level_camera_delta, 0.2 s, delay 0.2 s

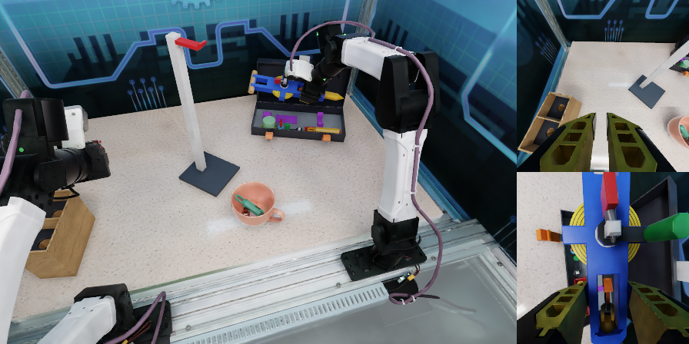R 146 525 813, -34 81 48, 16 -46 87, 48. L -329 417 401, -21 64 74, 96 0 27, 15. Camera 694, 0 75 66, 100 0 0

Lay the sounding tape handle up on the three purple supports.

R520553518479498490456 L500500500500500500499
